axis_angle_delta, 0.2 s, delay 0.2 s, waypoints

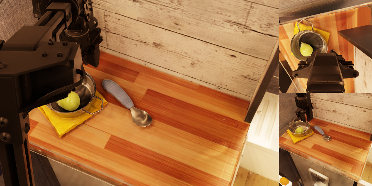R 344 147 63, 0 -2 -100, 98 -18 0, 25. Camera -6 -124 605, 51 24 -82, 42 -91 0

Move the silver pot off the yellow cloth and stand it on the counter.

position: -0.1 0.1 -1.5; rotation: 0.68 -0.68 -0.30 1.0; gripper: 2.4
